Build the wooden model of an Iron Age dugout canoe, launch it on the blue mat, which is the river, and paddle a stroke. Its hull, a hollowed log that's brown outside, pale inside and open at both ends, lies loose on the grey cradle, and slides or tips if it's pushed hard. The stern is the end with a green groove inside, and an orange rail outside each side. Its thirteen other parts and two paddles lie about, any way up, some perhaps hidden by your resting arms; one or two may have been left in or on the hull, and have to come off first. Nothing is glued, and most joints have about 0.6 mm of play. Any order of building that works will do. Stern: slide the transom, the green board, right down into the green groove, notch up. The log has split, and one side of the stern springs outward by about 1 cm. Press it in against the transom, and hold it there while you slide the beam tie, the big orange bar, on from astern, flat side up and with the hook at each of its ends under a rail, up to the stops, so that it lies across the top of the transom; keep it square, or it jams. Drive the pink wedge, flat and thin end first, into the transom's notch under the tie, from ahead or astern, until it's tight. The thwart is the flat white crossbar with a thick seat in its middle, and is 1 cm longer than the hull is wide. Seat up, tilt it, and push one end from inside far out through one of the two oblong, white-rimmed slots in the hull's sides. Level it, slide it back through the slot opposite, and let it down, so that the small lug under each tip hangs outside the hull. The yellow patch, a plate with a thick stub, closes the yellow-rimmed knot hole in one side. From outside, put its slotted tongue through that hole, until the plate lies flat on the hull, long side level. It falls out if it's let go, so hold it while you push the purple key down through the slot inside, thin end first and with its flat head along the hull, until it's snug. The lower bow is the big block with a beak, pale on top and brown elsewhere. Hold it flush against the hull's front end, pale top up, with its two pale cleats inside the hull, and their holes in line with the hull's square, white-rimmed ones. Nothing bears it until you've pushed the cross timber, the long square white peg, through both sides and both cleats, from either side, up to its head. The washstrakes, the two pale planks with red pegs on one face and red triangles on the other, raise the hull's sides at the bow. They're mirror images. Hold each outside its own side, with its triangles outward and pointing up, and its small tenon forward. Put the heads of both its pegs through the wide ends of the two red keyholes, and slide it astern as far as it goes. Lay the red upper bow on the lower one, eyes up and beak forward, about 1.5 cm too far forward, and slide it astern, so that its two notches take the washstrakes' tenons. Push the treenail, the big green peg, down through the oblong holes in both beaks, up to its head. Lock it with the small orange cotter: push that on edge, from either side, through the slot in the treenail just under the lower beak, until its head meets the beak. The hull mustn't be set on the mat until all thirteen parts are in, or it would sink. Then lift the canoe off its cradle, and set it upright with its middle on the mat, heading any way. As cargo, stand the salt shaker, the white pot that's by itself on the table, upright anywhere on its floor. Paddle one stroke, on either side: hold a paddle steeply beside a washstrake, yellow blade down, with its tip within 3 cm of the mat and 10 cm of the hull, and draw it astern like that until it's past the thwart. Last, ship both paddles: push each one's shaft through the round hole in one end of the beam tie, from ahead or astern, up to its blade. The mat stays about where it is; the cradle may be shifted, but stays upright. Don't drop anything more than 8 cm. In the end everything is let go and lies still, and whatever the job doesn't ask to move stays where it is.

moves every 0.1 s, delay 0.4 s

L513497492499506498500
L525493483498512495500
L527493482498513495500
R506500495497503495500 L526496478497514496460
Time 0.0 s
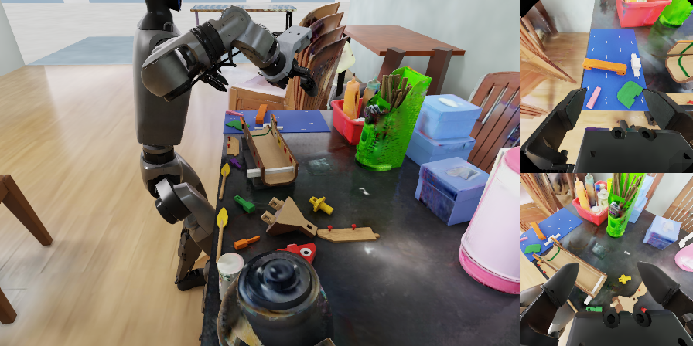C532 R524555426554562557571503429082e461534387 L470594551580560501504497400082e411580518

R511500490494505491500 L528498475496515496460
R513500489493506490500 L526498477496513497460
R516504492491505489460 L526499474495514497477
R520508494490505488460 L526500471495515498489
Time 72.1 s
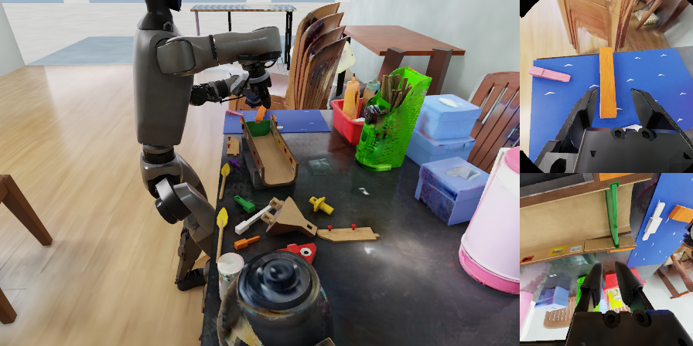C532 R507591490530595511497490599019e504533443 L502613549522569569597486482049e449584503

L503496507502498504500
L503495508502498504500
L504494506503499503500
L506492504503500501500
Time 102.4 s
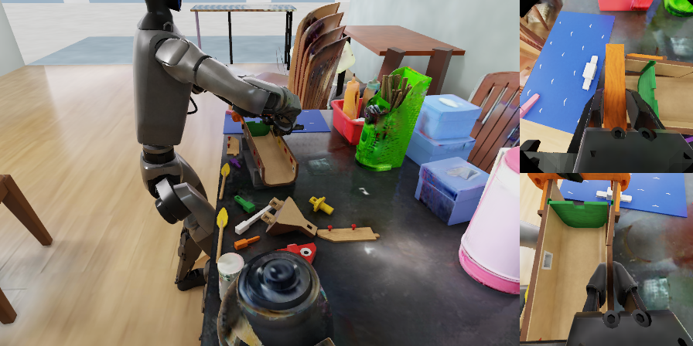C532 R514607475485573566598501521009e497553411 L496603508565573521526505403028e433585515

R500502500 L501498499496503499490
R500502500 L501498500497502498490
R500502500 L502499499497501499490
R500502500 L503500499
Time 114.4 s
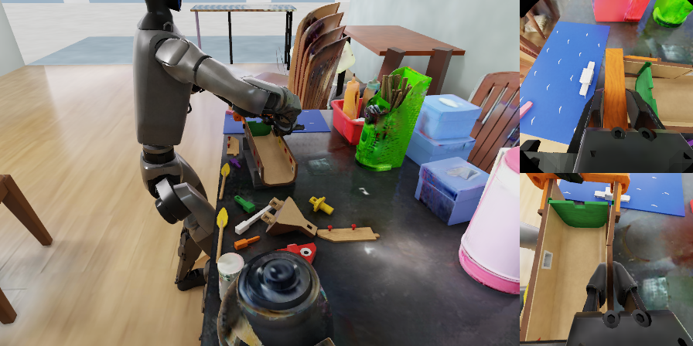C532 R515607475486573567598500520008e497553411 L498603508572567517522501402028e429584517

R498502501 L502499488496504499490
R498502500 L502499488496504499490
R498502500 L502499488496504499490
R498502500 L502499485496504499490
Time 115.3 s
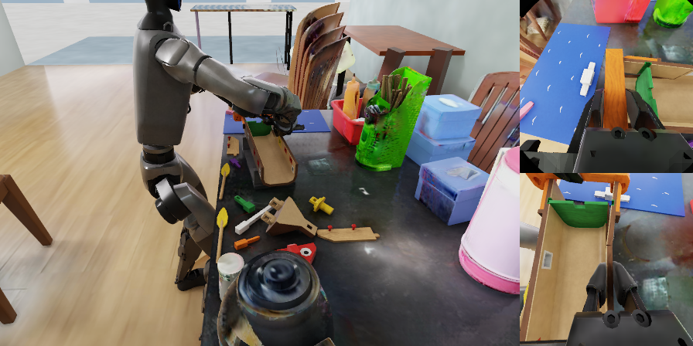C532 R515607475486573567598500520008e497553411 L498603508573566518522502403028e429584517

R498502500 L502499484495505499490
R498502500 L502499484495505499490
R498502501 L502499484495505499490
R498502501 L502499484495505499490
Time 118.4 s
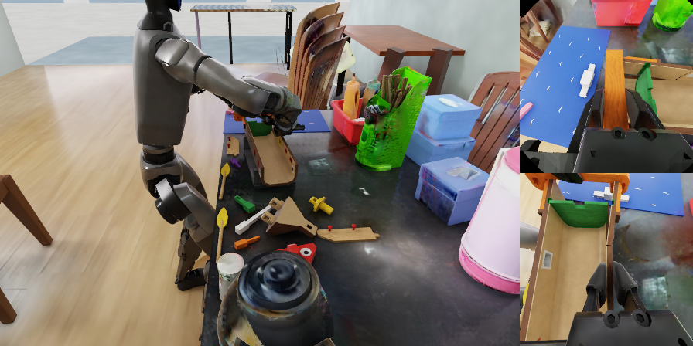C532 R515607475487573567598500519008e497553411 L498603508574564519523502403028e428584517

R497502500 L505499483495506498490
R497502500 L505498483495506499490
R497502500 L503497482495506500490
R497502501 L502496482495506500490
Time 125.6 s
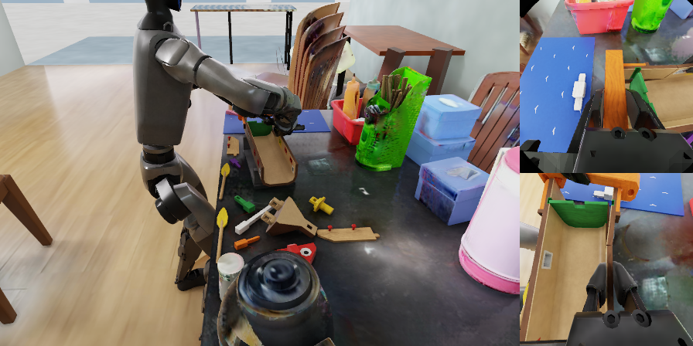C532 R515607475487573567598500519008e497553411 L502603507579561501503498400028e428581524

R497502500 L494501500
R497502501 L494501500
R497502501 L496501500
R497502500 L498501501
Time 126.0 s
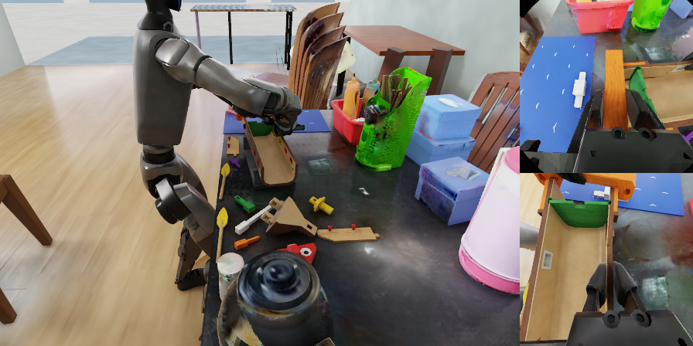C532 R515607475487573567598500519008e497553411 L500603506579561502503498400028e427581524

R497502500
R497502501
R497502500 L499501501
R497502500 L499501501
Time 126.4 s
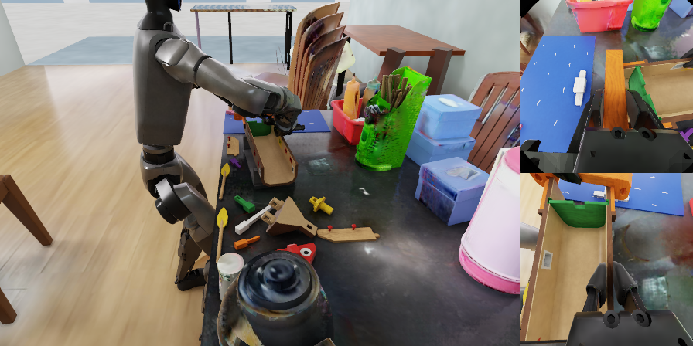C532 R515607475487573567598500519008e497553411 L499603506579561502503499400028e426580524

R497502501 L499501501
R497502501
R497502500
R497502500
R497502501
R497502501 L499502501
R497502500 L498503500
R497502500 L498503499500498501490
R497502501 L499502497500497501490
R497502500 L499502495500497502490
R497502500 L499502495500497502490
R497502500 L498502494500497501490
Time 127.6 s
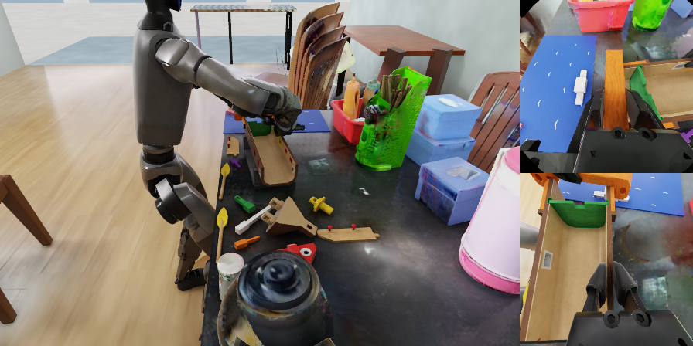C532 R515607475487573567598500519008e497553411 L499603507579561503504499400028e425581523

R497502500 L499502494499497501490
R497502500 L499502493499497501490
R497502500 L500500500500500500490
R497502500 L500500500500500500490
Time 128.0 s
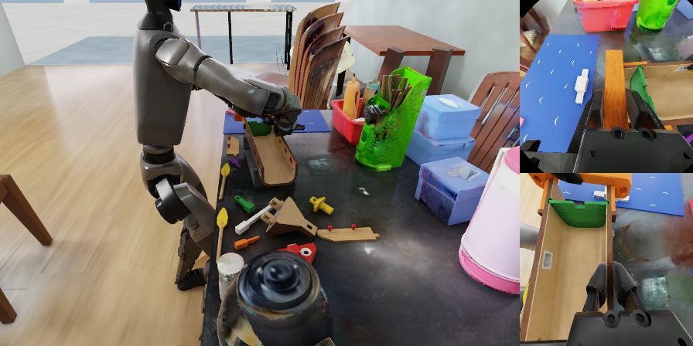C532 R515607475487573567598500519008e497553411 L499603506579561507509500400028e426582522

R497502501
R497502500 L500500498
R497502500 L500500498
R497502500 L500500498
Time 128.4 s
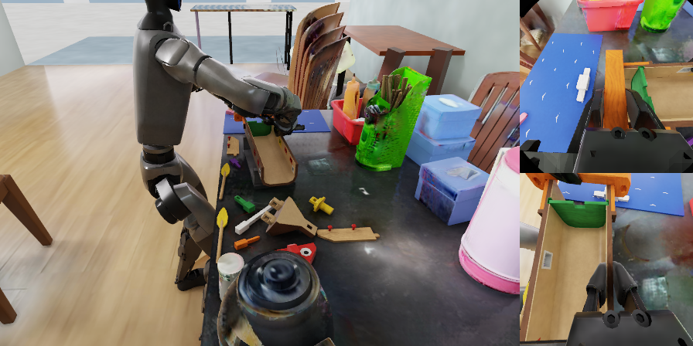C532 R515607475487573567598500519008e497553411 L498603506579561511513501401028e426583520

R497502500 L500501495498500501490
R497502500 L501501491497500501490
R497502500 L501501491497500501490
R497502500 L501501492
R497502500 L501501491497500500490
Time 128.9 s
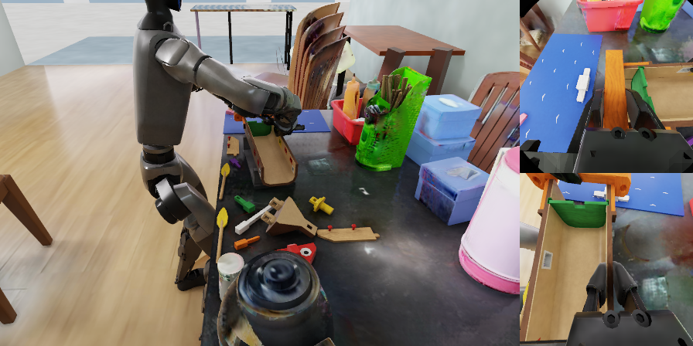C532 R515607475487573567598500519008e497553411 L498603507579561511513501401028e426583520

R497502500 L501501490497499500490
R497502500 L501501489497499499490
R497502500 L502500489497499499490
R497502500 L502500490
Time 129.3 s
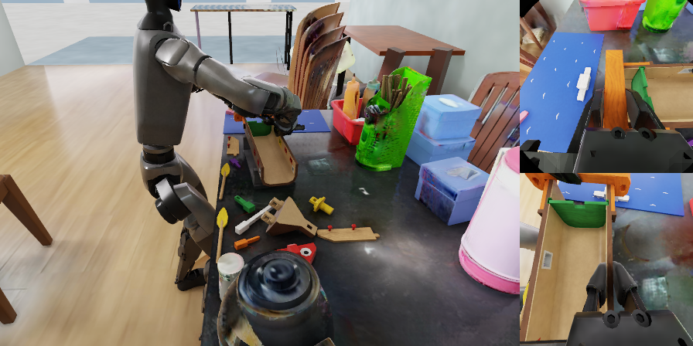C532 R515607475487573567598500519008e497553411 L498603506578561513515501401028e426583519

R497502500 L501501494
R497502500 L501500493
R497502500 L501500493
R497502500 L501500493
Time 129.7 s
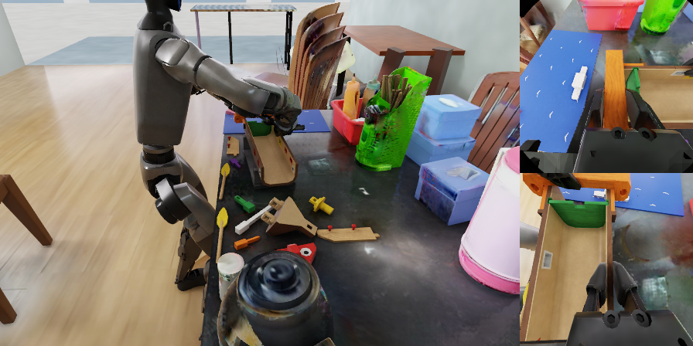C532 R515607475487573567598500519008e497553411 L499603504578561513517498402028e427584517

R497502500 L501500493
R497502500 L501501493
R497502500 L501501495
R497502500 L501501497501500500490
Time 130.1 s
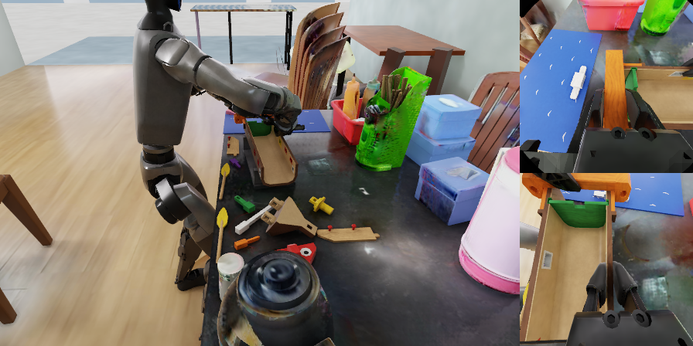C532 R515607475487573567598500519008e497553411 L499603503578561513518498402028e427585516

R497502500 L500500498
R497502500 L500501498
R497502501 L500500497
R497502500 L500500497
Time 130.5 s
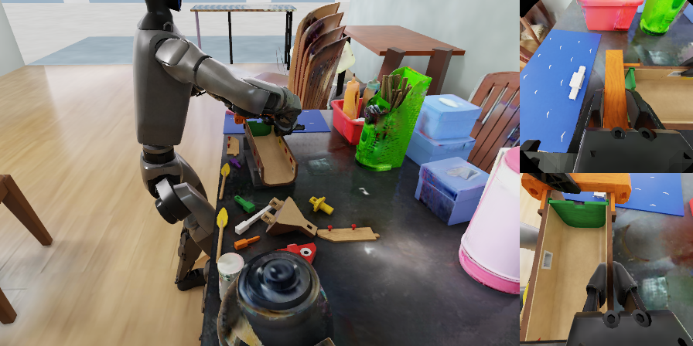C532 R515607475487573567598500519008e497553411 L499603502578561513518498402028e428585515

R497502500 L500501497
R497502500 L500500497
R497502500 L501500497
R497502501 L500500497
R497502500 L500501497
R497502500 L500501497
R497502500 L501500497
R497502500 L500500497
R497502500 L500500497
R497502500 L500500497
R497502500 L500500497
R497502500 L501500497
R497502500 L500500497
R497502500 L500501498
R497502500 L500501498
R497502500 L500500498
R497502500 L500500498
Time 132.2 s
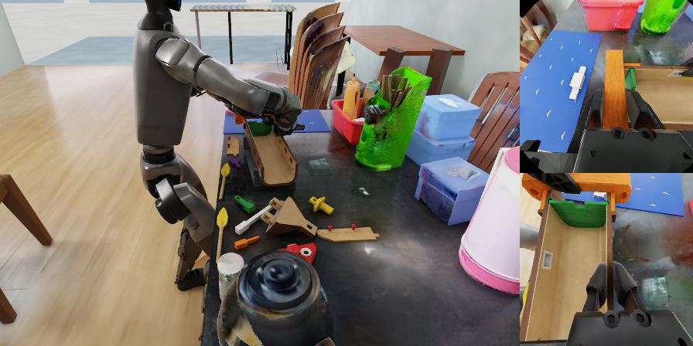C532 R515607475487573567598500519008e497553411 L499603502578561514519499402028e428585515

R497502500
R497502500
R497502500
R497502500 L501500498
R497502500 L501500496499501500490
R497502500 L501500493498501501490
R497502500 L501501491
R497502500 L501501490497502501490
R497502500 L501501489497502501490
R497502500 L501500488497502501490
R497502500 L502500484497502500490
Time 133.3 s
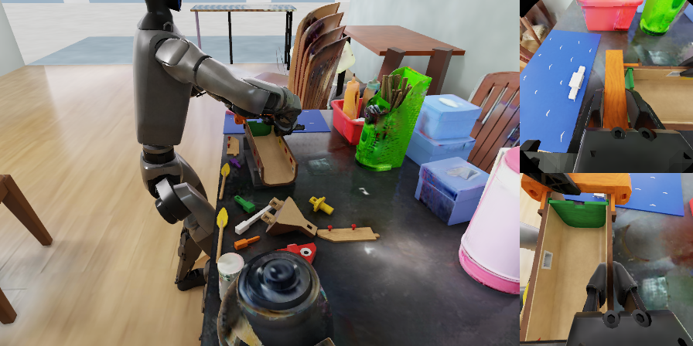C532 R515607475487573567598500519008e497553411 L499603501578561514519499402028e428585515

R497502500 L503500481497503500490
R497502500 L502500484497503500490
R497502500 L502500488
R498502500 L502500487
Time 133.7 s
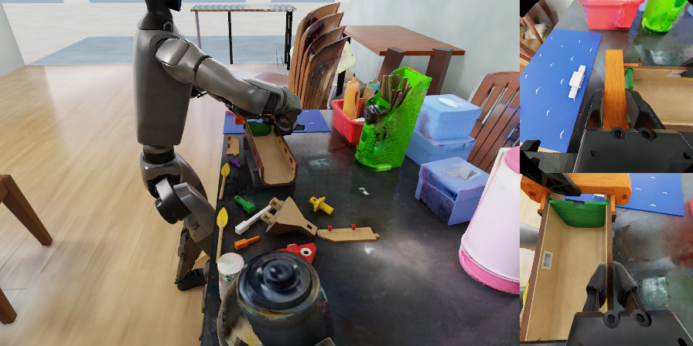C532 R515607475487573567598500519009e497553411 L499603501577562516521499402028e429586513

R497502500 L502500486498502500490
R497502500 L502500485498503500490
R497502500 L502500485498503500490
R497502500 L502500486
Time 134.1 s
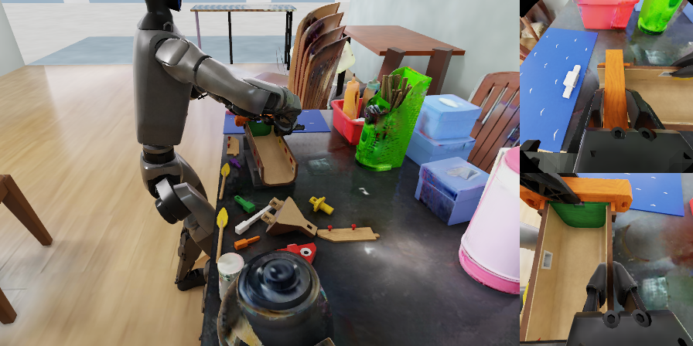C532 R515607475487573567598500519008e497553411 L500603497577562515520498402028e430586511

R497502500 L502500489
R498502500 L501500491
R498502500 L501500491498502499490
R498502500 L501500491497502499490
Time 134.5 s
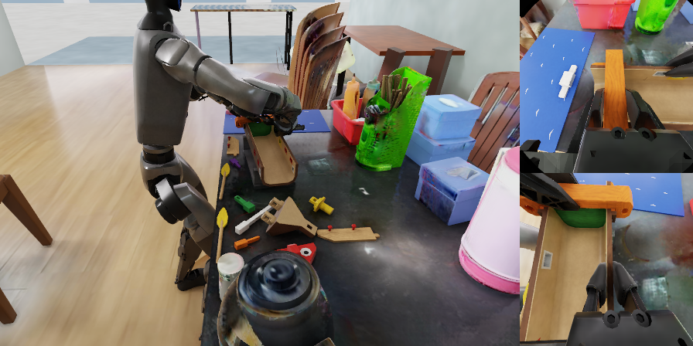C532 R515607475487573567598500519009e497553411 L500603495577562514520498402028e431587510

R497502500 L501499491497502499490
R497502500 L501500491496502500490
R498502500 L501500491497502500490
R497502500 L501500491497502500490
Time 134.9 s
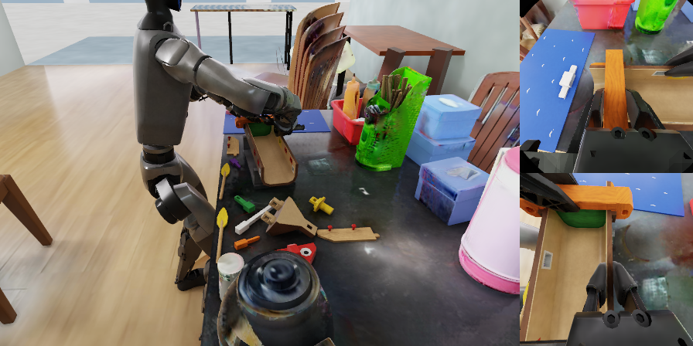C532 R515607475487573567598500520008e497553411 L500603494577562515520500402028e432587509

R497502500 L501500491496503500490
R498502500 L501499491496503500490
R497502500 L501499491496503500490
R498502500 L501499491496503500490
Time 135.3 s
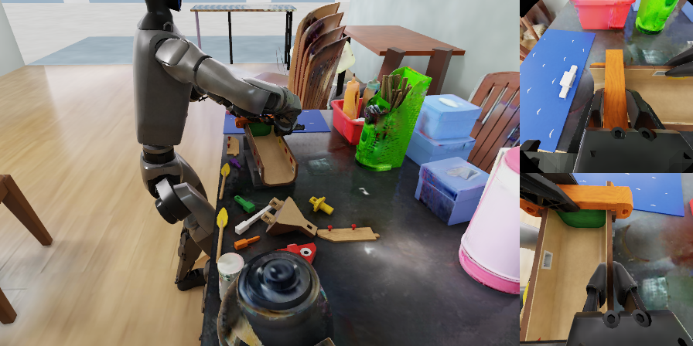C532 R515607475487573567598500520008e497553411 L500603494577562516520500402028e432587509

R497502500 L501500495498502500490
R497502500 L500501498499501500490
R498502500 L500501498499501500514
R497502500 L500501498499501500514
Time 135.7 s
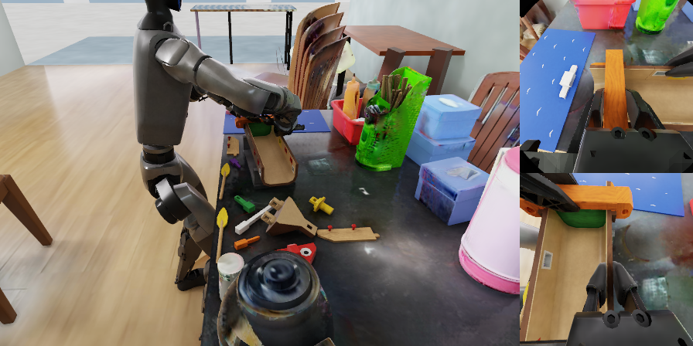C532 R515607475487573567598500520008e497553411 L500603494577562516520500402028e432587509

R497502500 L500501498499500500512
R497502500
R498502500
R498502500
R497502500
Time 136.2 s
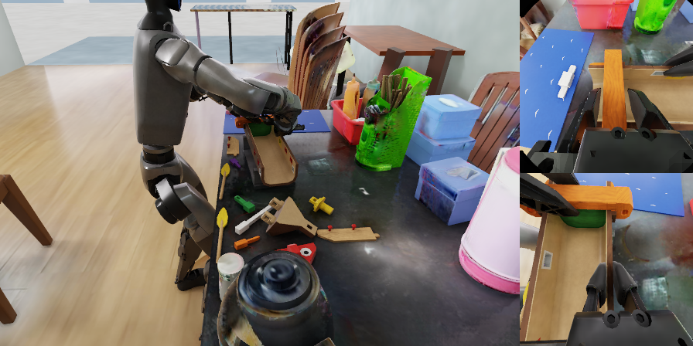C532 R515607475487573567598500520008e497553411 L500603494577562514519499402040e431587509

R497502500 L492495498
R497502500 L485488497
R497502500 L479482495
R497502500 L478480495
R498502500 L480486511500503502500
R498502500 L482492526501505504500
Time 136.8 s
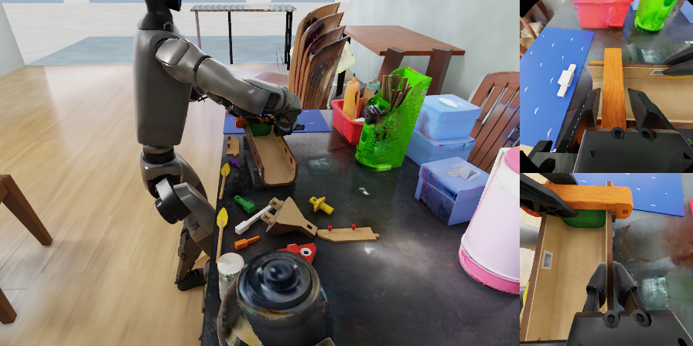C532 R515607475487573567598500520008e497553411 L499602493577562515520499402040e431587508

R497502500 L485496534501505505500
R498502500 L485499534500506505496
R497502500 L485501535499506506500
R497502500 L486502536499506506500
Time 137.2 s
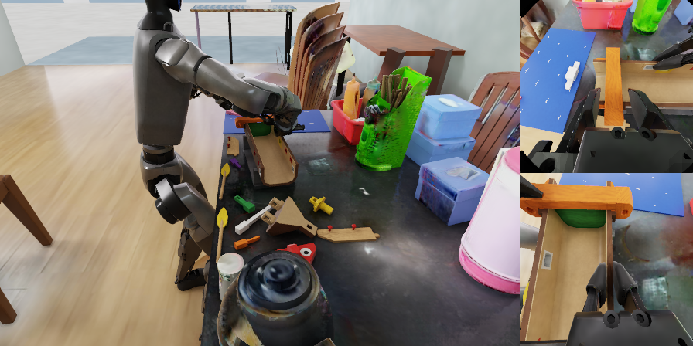C532 R515607475487573567598500520008e497553411 L492597495576563514519499402040e427587508

R497502500 L488502535498506506500
R498502500 L487505538499505507500
R497502500 L487505538500505507500e480471527
R497502500 L488506540501504507500e481469524
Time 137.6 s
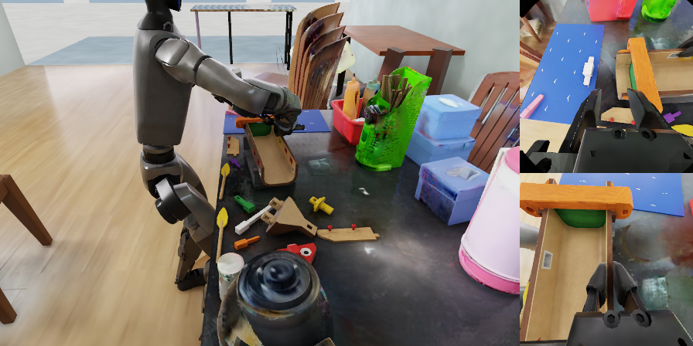C532 R515607475487573567598500520008e497553411 L487597507572568510512502401037e422583519

R497502500 L489506542501504506500
R498502500 L491506540500504505500
R497502500 L491506543501504505500
R498502500 L491506544502505506500
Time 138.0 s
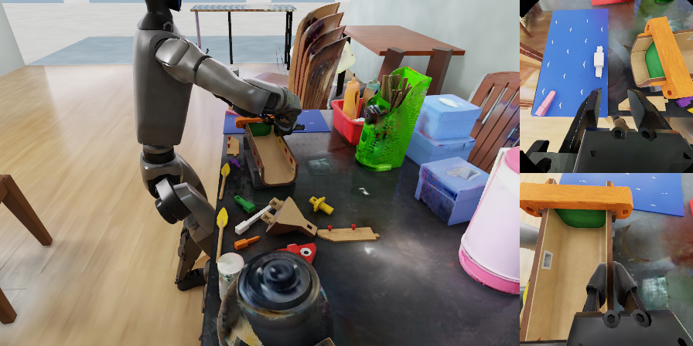C532 R515607475487573567598500520008e497553411 L481600519566575503503501400037e415574528

R497502500 L491506543503505506500
R497502500 L491508543503505506500
R497502500 L489510543502505507500
R498502500 L489510543502505507500
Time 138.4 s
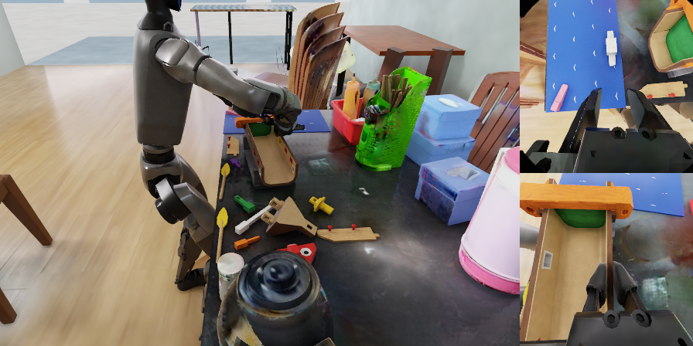C532 R515607475487573567598500520008e497553411 L476604531559581498496500400037e410564534

R497502500 L489510543502506507500
R498502500 L490510542503507507500
R497502500 L489510540503506507500
R498502500 L490507531503504506500
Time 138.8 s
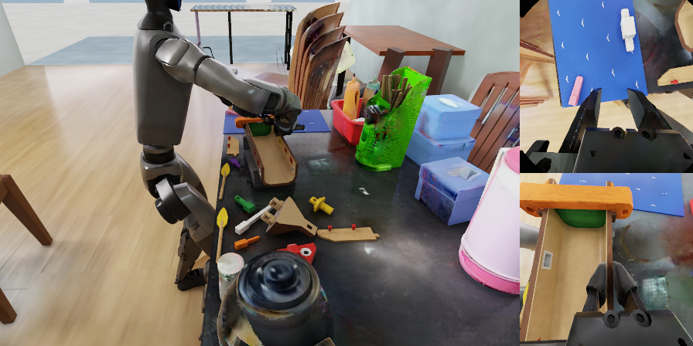C532 R515607475487573567598500520008e497553411 L472608543551586494489500401037e411557538

R498502500 L491507526503503506500
R497502500 L493505523503503505500
R498502500 L495505522503502504500
R497502500 L494504520502502504500
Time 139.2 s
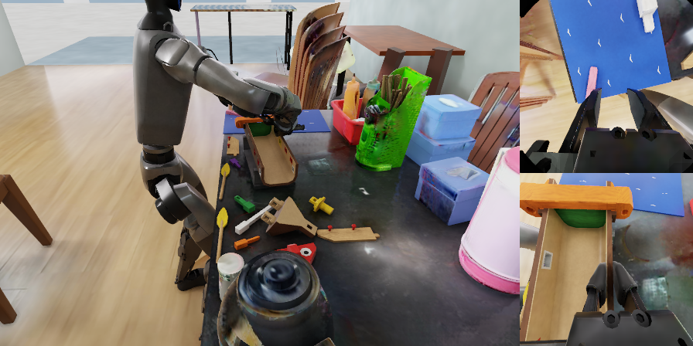C532 R515607475487573567598500520008e497553411 L469612554543590490480498402037e415555540

R497502500 L496502517502501503500
R497502500 L496500517502501503500
R498502500 L497500515502501502500
R497502500 L497500516503501502500
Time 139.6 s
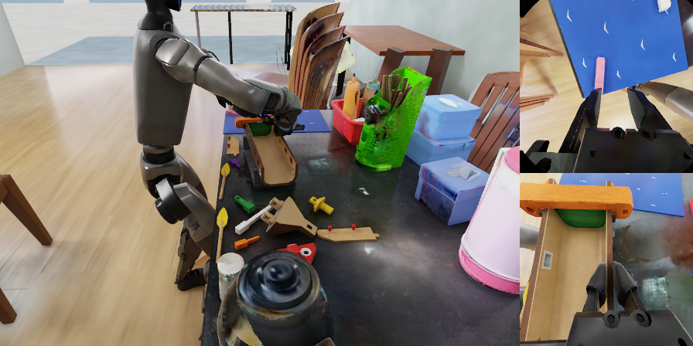C532 R515607475487573567598500520008e497553411 L467616559537592488475498403037e418556541

R497502500 L497500515503500502500
R498502500 L498497513
R497502500 L499496510
R498502500 L500494509
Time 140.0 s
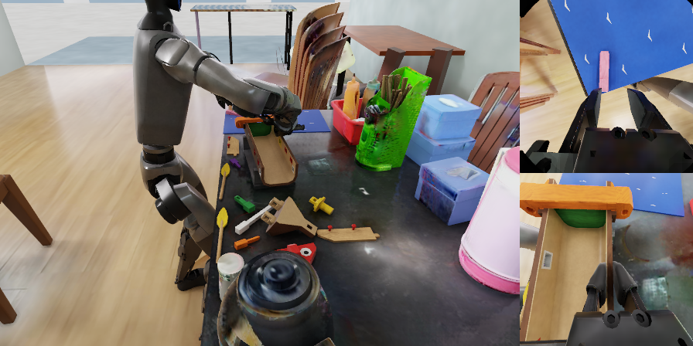C532 R515607475487573567598500520008e497553411 L466618562533594487471497404037e421557541

R498502500 L501494509
R498502500 L501494508
R497502500 L502493508
R497502500 L502493508
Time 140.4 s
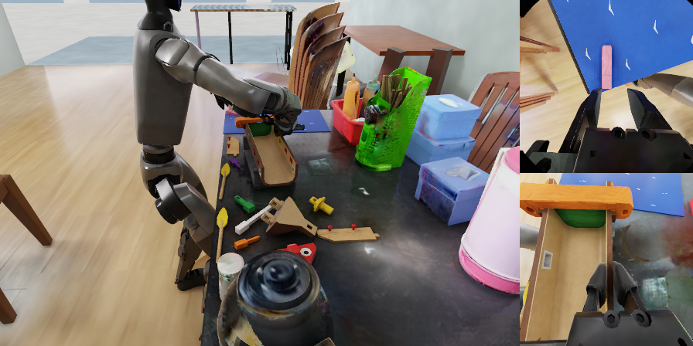C532 R515607475487573567598500520008e497553411 L465619563530594487470497405037e423558541

R498502500 L502493508
R498502500 L502493508
R498502500 L502493508
R497502500 L502493508
R497502500 L501495507
R497502500 L500496505
R497502500 L500498503
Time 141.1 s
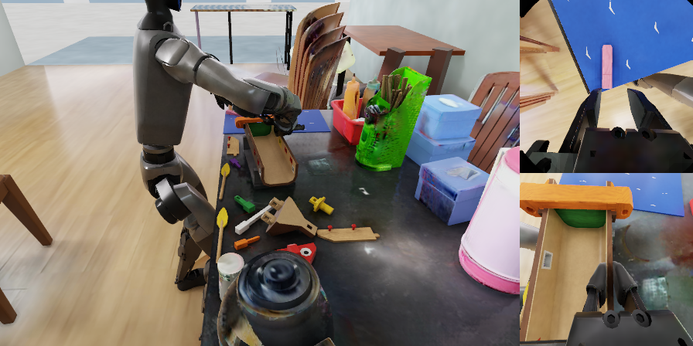C532 R515607475487573567598500520008e497553411 L465619563530594487470497405037e423558541

R497502500 L500498502
R497502500 L500498501
R498502500 L500498501
R497502500 L500499501
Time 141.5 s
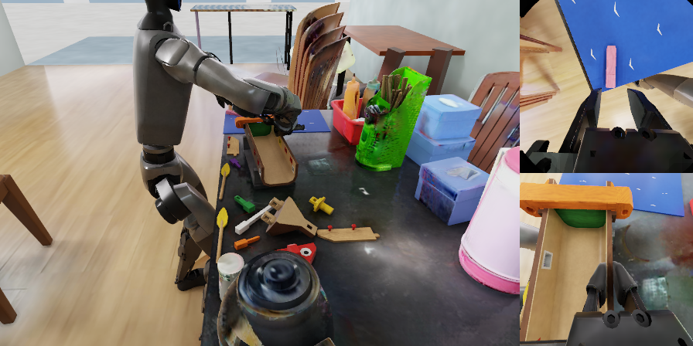C532 R515607475487573567598500520008e497553411 L465618565531594489471498404037e423558541

R497502500 L499499502
R497502500 L499499502
R497502500
R498502500 L499499502
R497502500 L499499502
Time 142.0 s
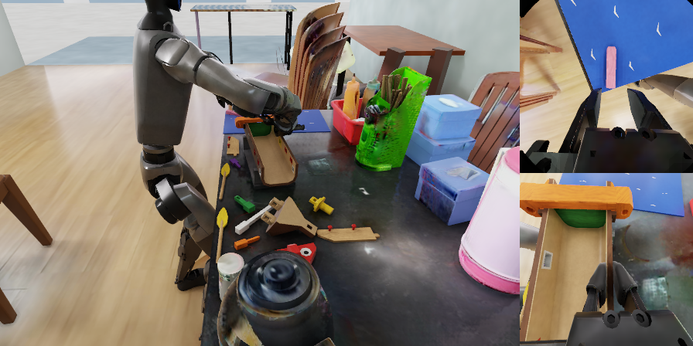C532 R515607475487573567598500520008e497553411 L466618565531594489471498404037e423557541

R497502500
R497502500
R497502500
R498502500
R498502500 L501507500
R497502500 L503512500
R497502500 L503512500
R497502500 L503511500
R498502500 L502510500
R498502500 L503511499
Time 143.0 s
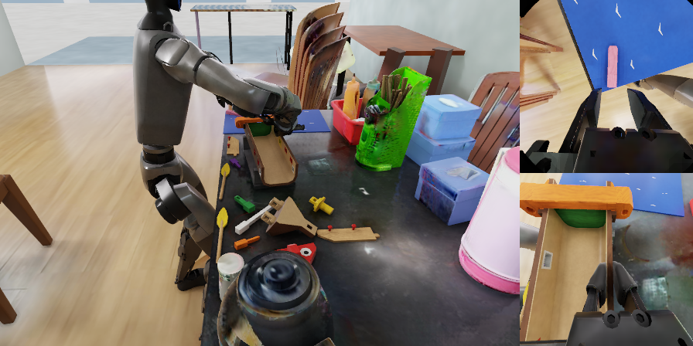C532 R515607475487573567598500520008e497553411 L466619565532594489472498404037e423558541

R497502500 L502509500
R497502500 L503508499
R498502500 L503509498
R497502500 L503507497
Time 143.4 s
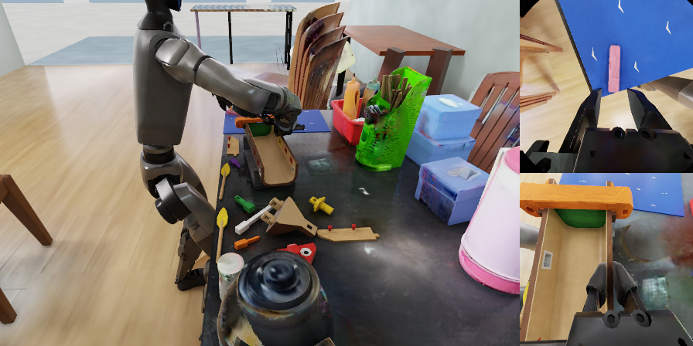C532 R515607475487573567598500520008e497553411 L467622565532594489472498404037e426560540

R497502500 L502506498
R498502500 L502504499
R498502500 L503503498
R498502500 L503502498
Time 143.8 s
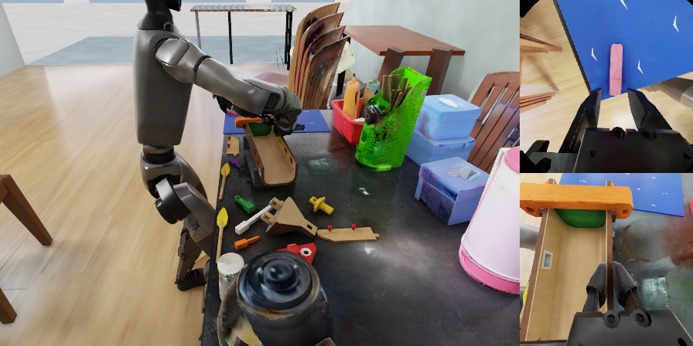C532 R515607475487573567598500520008e497553411 L467625565532594489472498404037e428562540

R497502500 L502502498
R497502500 L502502498
R498502500 L502501497501502500463
R498502500 L502501497501502500463
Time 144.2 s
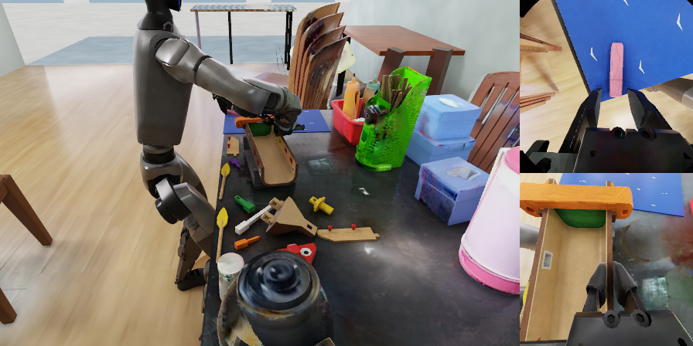C532 R515607475487573567598500520008e497553411 L467626566531594489472498404037e429563540

R497502500 L502501497500502500477
R497502500 L501501499500501500486
R497502500 L500501499500500500486
R497502500 L501501498500501500486
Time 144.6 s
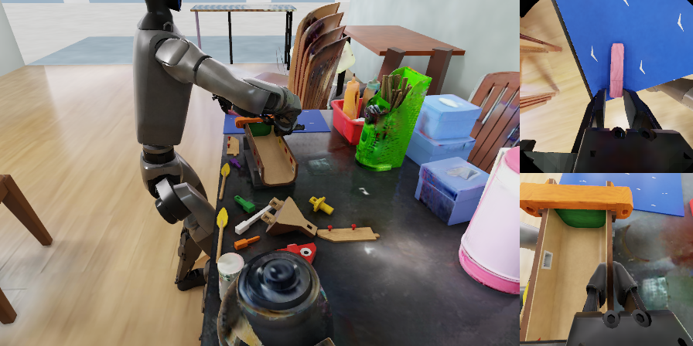C532 R515607475487573567598500520008e497553411 L468626566532594489472499404023e429563539

R497502500 L501501498
R498502500 L501501498
R498502500 L501501498
R497502500 L501501498
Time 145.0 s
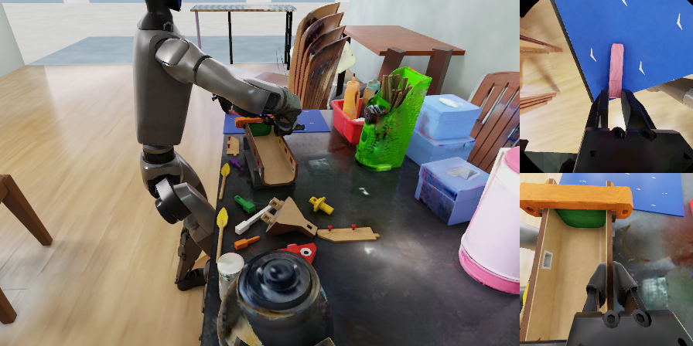C532 R515607475487573567598500520008e497553411 L468626565532594490471499404016e428563539

R498502500 L501501498
R497502500 L501501498
R498502500 L501501498
R498502500 L501501498
R498502500 L501501498
R497502500 L501501498
R498502500 L501501498
R497502500 L501501498
R497502500 L501501498
R497502500 L501501498
R498502500 L501501498
R498502500
R498502500
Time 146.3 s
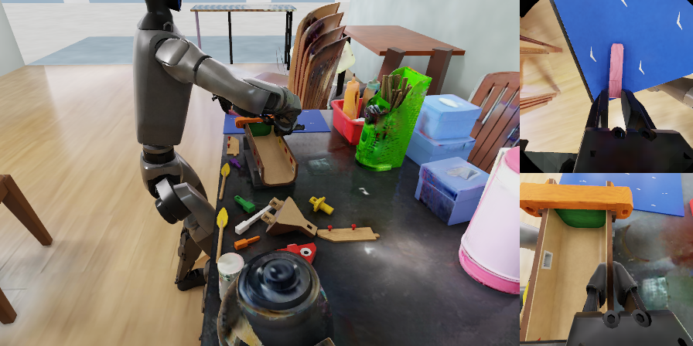C532 R515607475487573567598500520008e497553411 L468626565532594490471499404016e428562540

R497502500
R497502500 L500489499
R497502500 L500476499
R498502500 L507472487499506499490
R497502500 L515474476498512498490
R497502500 L514483476497512498490
R498502500 L514484476498514498490
R497502500 L515484473498516498490
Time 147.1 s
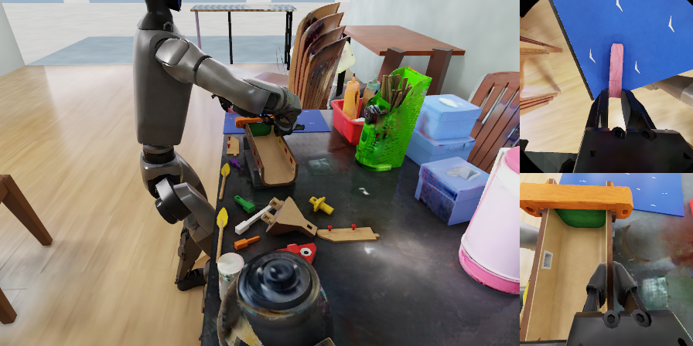C532 R515607475487573567598500520008e497553411 L468622565531595490469499405016e427561540

R498502500 L513485479499513498490
R497502500 L514486478499514498490
R497502500 L515485476499516498490
R498502500 L514487480500513498490
